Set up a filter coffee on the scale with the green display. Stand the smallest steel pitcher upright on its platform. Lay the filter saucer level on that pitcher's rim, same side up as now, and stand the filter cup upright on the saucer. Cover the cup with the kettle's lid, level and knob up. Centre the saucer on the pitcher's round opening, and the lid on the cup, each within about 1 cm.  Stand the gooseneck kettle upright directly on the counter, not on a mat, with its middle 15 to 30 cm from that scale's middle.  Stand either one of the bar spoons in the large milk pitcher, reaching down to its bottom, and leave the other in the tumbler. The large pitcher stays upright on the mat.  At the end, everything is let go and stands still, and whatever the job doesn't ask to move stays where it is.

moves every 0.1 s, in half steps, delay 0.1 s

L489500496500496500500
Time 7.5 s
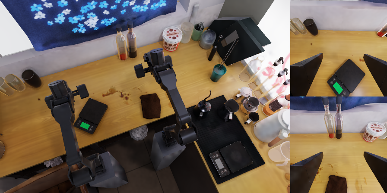C565 R505714401475564573594498534086 L406719361471567568592500538086

L461496483500486500500
L423492466503474501500
L392488443504462503500
L376488422504454503500
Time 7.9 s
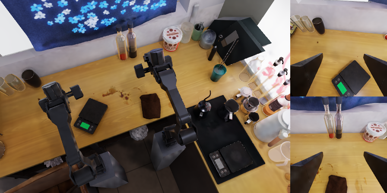C565 R505714401475564573594498534086 L396719357463567565587500549086

L367486400504448503500
L370484383504446503500
L383484374503448505500
L403484374503450505500
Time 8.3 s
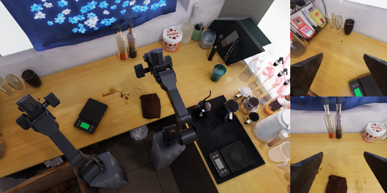C565 R505714401475564573594498534086 L370717336441565548564501577086

L426488385502458504500
L448488407502466504500
L471494441501480502500
L490496476501492502500
